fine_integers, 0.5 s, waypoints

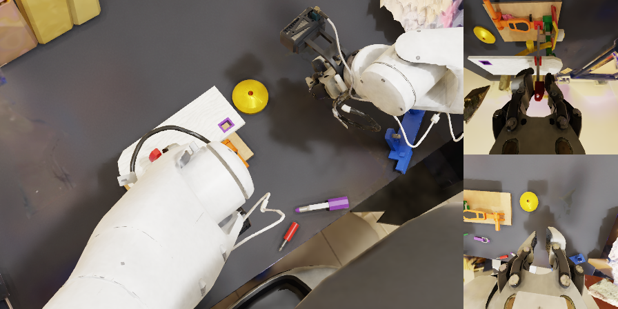R 429 -283 177, 49 9 -87, 17 -99 0, 18. L 413 28 256, 41 4 -91, -8 100 1, 20. Camera 208 46 1001, 22 -15 -96, -56 -83 0
42860,-28274,17709,-29789,-2518,-8006,1770,41325,2756,25630,-1047,27197,365,1975

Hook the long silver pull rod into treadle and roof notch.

42875,-28282,17710,-29796,-2513,-8003,1825,42034,2741,25803,-1047,27457,370,0
